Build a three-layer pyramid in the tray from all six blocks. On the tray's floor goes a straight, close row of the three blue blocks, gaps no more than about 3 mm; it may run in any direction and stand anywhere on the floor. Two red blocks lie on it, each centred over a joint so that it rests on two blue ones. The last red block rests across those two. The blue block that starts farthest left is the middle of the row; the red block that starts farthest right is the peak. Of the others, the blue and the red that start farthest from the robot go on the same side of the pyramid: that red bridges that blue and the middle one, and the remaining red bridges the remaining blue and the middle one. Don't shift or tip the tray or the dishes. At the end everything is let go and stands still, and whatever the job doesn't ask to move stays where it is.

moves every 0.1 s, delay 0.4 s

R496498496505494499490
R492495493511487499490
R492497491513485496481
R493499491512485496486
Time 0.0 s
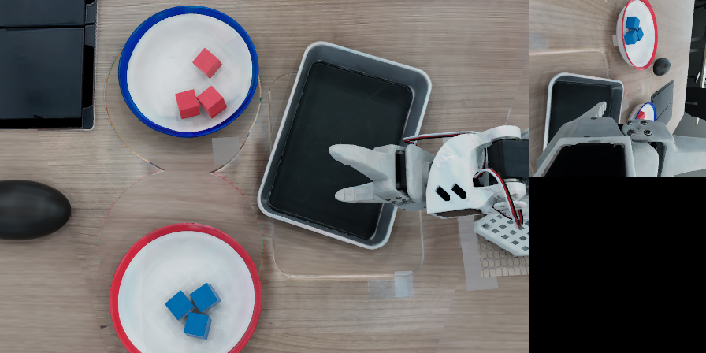C578 R512650280424565497565576491114

R493500492512486496480
R492498492512486497487
R491498492512485497481
R491499491511485497487
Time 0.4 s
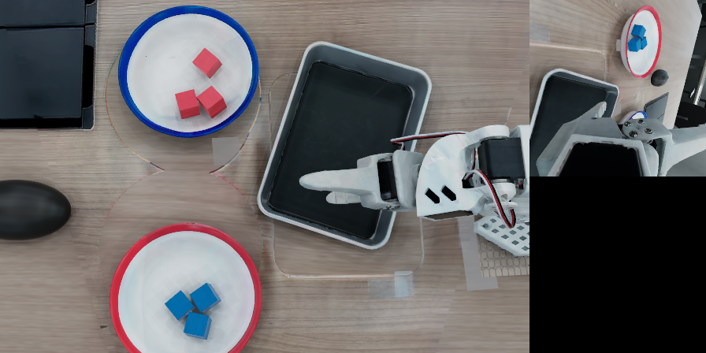C578 R510648278426567495566574512098

R492500491511485497480
R491499491511485498486
R492499492511485497480
R493500492511485496487
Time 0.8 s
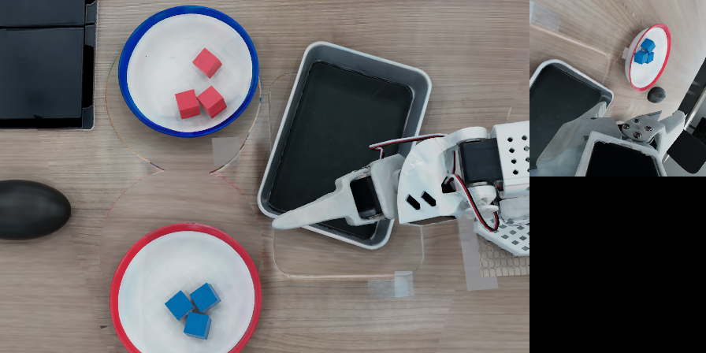C578 R507648275431572492564566538076

R492501491511484497481
R492501491511484497487
R492500491510484497485
R492500491510484497491
